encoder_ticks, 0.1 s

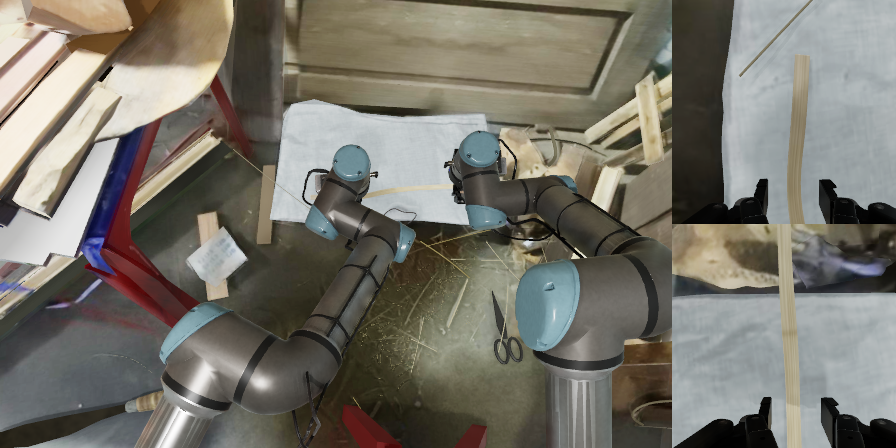R joints 87 -32 76 -147 -95 -84, 802 -322 93, 22 -10 -97, -96 15 -23, 45. L joints 52 -14 39 -128 -87 60, 823 -63 73, 21 -10 -97, 97 -12 22, 45. Camera 239 86 1311, 38 -7 -92, -17 -99 0
3035,1680,2918,376,967,1087,45,2645,1893,2487,591,1056,2733,45

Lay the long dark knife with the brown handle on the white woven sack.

3035,1568,3002,427,1019,1056,53,2632,1740,2690,522,1059,2644,59
